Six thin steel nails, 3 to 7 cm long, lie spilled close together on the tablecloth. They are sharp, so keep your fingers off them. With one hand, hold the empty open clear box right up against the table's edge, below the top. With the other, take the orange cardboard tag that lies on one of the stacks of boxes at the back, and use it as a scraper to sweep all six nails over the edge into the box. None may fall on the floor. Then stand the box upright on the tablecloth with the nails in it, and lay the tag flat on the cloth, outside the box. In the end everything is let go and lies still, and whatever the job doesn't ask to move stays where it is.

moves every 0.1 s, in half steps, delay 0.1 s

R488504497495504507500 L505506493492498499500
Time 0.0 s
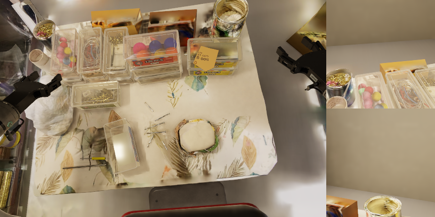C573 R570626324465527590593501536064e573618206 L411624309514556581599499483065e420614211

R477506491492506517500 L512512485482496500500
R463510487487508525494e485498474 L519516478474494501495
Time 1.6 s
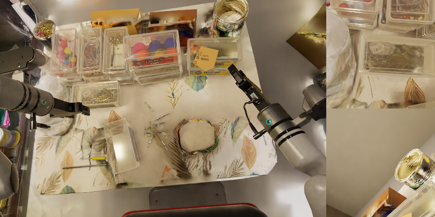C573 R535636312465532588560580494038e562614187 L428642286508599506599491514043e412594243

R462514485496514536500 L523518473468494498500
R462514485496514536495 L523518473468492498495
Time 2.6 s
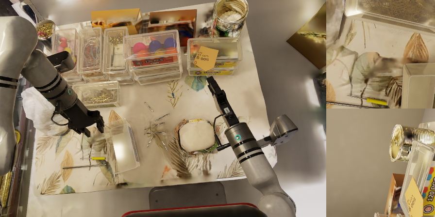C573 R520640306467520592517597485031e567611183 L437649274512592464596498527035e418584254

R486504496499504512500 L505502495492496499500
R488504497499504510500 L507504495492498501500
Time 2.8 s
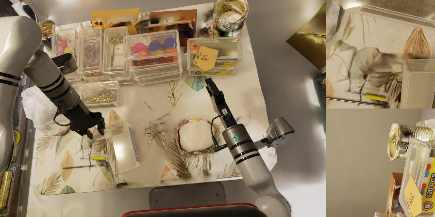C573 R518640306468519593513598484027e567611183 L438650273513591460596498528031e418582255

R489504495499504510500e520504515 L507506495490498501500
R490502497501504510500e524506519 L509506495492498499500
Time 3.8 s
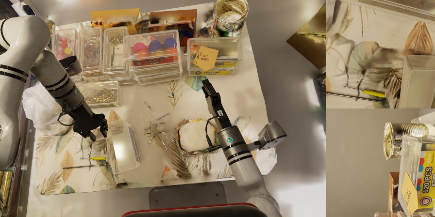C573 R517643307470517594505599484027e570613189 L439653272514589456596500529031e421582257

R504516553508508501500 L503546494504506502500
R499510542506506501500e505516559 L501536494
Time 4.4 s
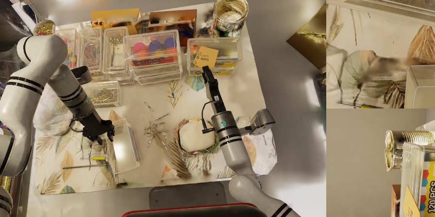C573 R518647320477511597503599489027e569618203 L440664270512590457596500526031e422587254

R496500518e502504532 L500516498e494498499
R496500516502504500500e510502537 L500514498e492498499
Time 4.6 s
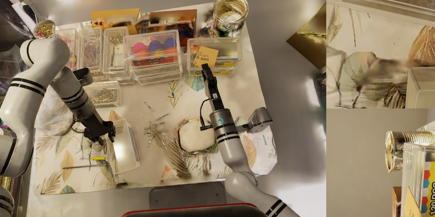C573 R517647322479511597502599490027e568619207 L440666269511589457597500526031e422587254

R500500516 L498510502
R498500514500504500500 L498512500
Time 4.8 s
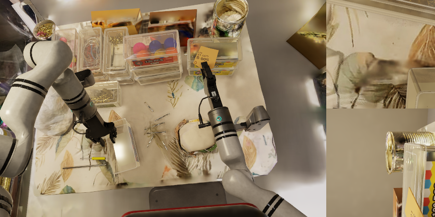C573 R517647323480510598502599490027e569619209 L440667270511589457597500526031e422587254

R498500514 L498512498
R495500511500504502500e502500531 L498512498
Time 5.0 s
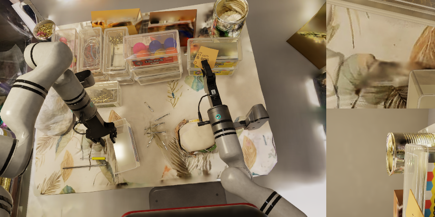C573 R517647324482510598502599490027e568619211 L440668269512590457596500526031e422588254

R499500508502502500474e509500527 L498508500500502500470
R500498504502500500474 L500504500500502500470
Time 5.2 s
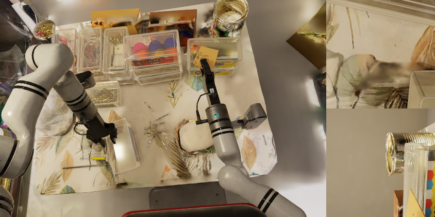C573 R516647325482510598501600491015e568619213 L440669269512589457597500526019e422588254

R504500500500500498485 L500500502502500500482
hold
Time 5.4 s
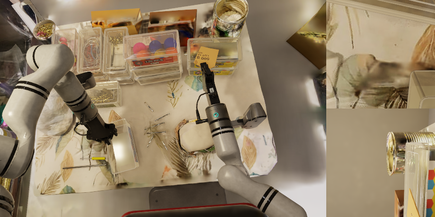C573 R516647325482509598502600491001e568619214 L441669269511590457597500526002e422588254

hold
hold
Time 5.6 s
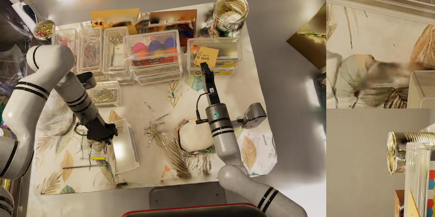C573 R516647325482509598502600491001e569619214 L441669269511590457597500526002e422588253

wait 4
R501488488500498500500 L501474494
R503476476500494502500 L501450488
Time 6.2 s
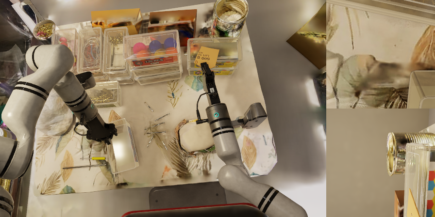C573 R517647325482509598502600491001e569619213 L440668269511590457597500526002e421588253

R502480468494490501500 L504456468498488498499
R502486466490488499500e549486480 L508474455496474498499
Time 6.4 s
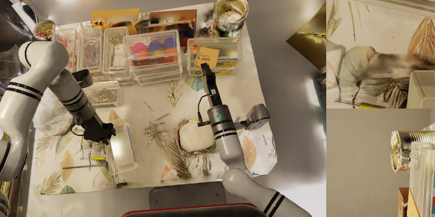C573 R516644322479510597502600490001e572618210 L441663268512590458596500528002e418589251

R497492461484486502500e553484482 L509490443495468495499
R495496461480484502500 L513498443497464496499
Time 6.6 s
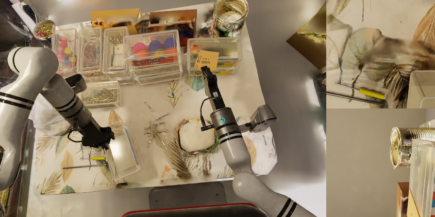C573 R516642319475514596503599486001e576617208 L442661263518589459592499538002e414591247

R490498465477484503500 L513502441497464496499e448522431
R489500471475488503500 L513502441497464496499e448514427
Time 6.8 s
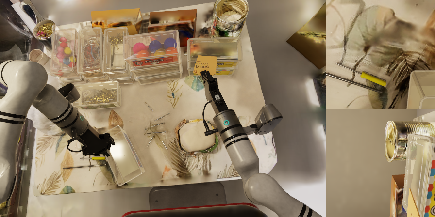C573 R515642315469521593504598479001e581615206 L444661258524589461586499551002e410595240

R483504478473490503500 L511502443497464496499
R476506483473492503500 L511502443497464496499
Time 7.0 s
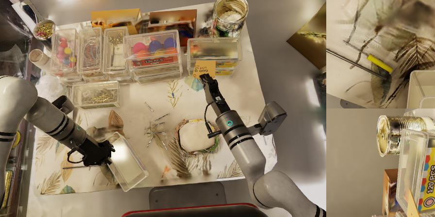C573 R514642312465529589505596471001e585614208 L445661252530588464579498562002e405597232

R475508487474492501500 L515502443497464496499
R473508489474494499500 L515502443497462496499e473510410
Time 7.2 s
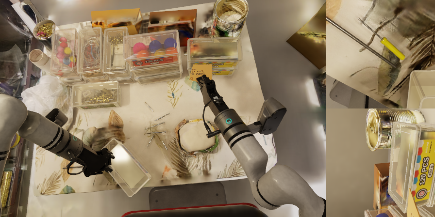C573 R512643311463537585505592462001e588613215 L446661246536588468569498572002e402599224

R473506493474494499500 L517502444497462496499e475504404
R469504492474494501500 L511502443497464496499
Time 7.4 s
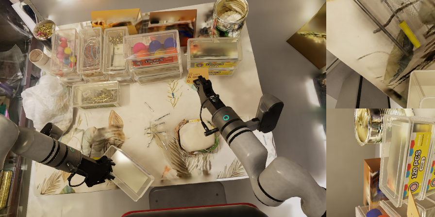C573 R509644309461546580507588453001e589612222 L448661241541587473558498581002e400600215

R471506492474494499500 L515500443498464496499
R469506490474494499500 L517500444497462496499
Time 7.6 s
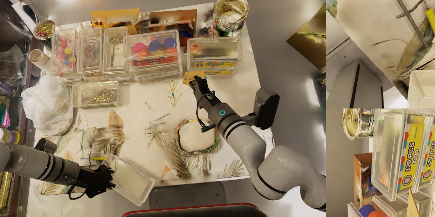C573 R506645308460555573508581443001e587610231 L450661234546586479544498590002e400601202

R469506490474494499500 L517502444497462496499
R465506490474494499500 L517502446497462496499
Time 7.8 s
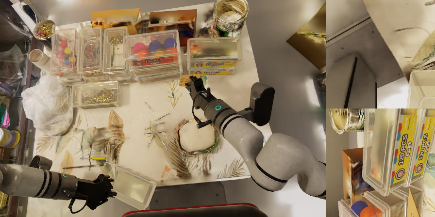C573 R504645308459560568509577437001e586609237 L451661230549585484535498594002e401601193

R461510493474496499500 L519502446497460496499
R457512493474496501500 L519502446497460496499
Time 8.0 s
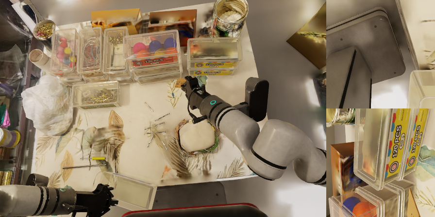C573 R499647307458568560510569428001e582607245 L453661223553585492518498598002e406600179

R451514492474496501500 L518506448497462496499
R448514494474498501500 L520510452498464498499
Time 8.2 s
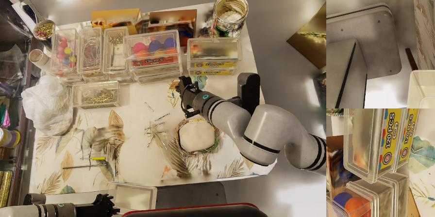C573 R496648306457572554510563423001e579605249 L454661219554584496508499600002e411599170

R449512492474498501500 L530532471498476502499
R453512492476498501500 L540552487498488504499
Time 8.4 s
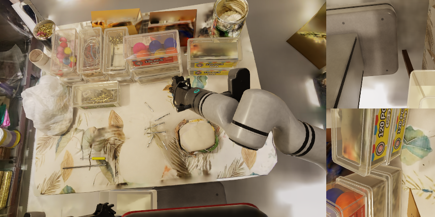C573 R491649306457577547510556418001e574604253 L456664215554584502497500600002e418597162

R465510494484498500500 L534544500502494502499
R468508494486498500500 L532546502502496504499
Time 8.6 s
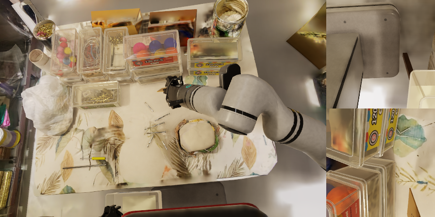C573 R487650306456580541510549414001e570602257 L459669214552585503494500600002e424598160

R468510494482498500500 L537556507499498508499
R466510494482498500500 L541556509499500506499
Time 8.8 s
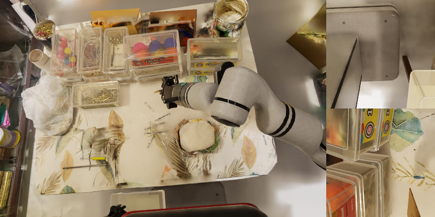C573 R483652305456583534511543410001e566600259 L463676213549587503493501600002e430600159

R476506495490498501500 L527534509
R470512496488500501500e481478522 L527524507502500502499
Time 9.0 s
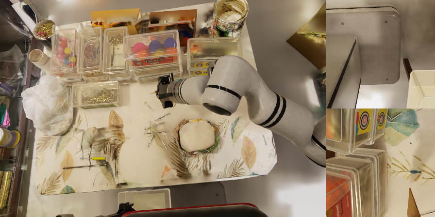C573 R481652305456584531511539409001e564599261 L465679214548588503493501600002e433601160

R464520500484500502500e473472527 L535524508502500504499
R463516504486498502500 L537522511
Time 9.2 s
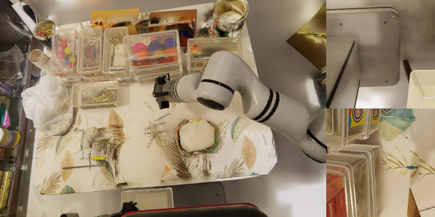C573 R477655304455586525511533406001e561596263 L469682215546589503493500600002e436602161

R479510504492500501500 L523514509e491504507
R480508500494500501500 L521508507500500502499e481502506
